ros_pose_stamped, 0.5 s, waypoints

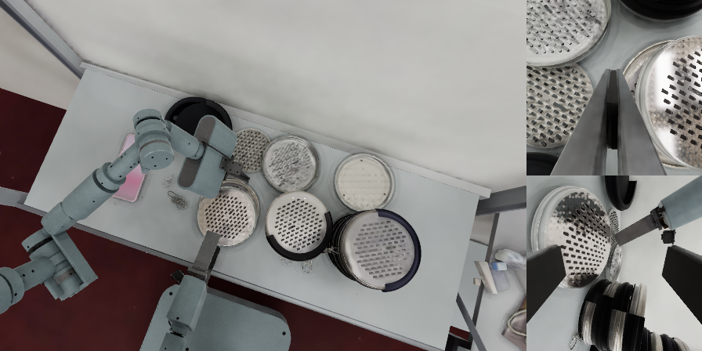R 323 61 87, 95 0 -31, 31 -1 95, 88. L 493 52 51, 0 -50 -87, -100 0 0, 0. Camera 357 -43 914, 18 5 -98, 31 -95 0
right_pose: {position: {x: 0.3233, y: 0.0609, z: 0.0873}, orientation: {x: 0.575, y: 0.567, z: 0.418, w: 0.415}}
right_gripper: {position: 0.0880}
left_pose: {position: {x: 0.4926, y: 0.0519, z: 0.0512}, orientation: {x: 0.681, y: -0.685, z: 0.183, w: 0.181}}
left_gripper: {position: 0.0000}

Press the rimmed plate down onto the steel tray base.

right_pose: {position: {x: 0.3213, y: 0.0593, z: 0.0643}, orientation: {x: 0.573, y: 0.570, z: 0.417, w: 0.416}}
left_pose: {position: {x: 0.4847, y: 0.0512, z: 0.0437}, orientation: {x: 0.682, y: -0.684, z: 0.182, w: 0.181}}
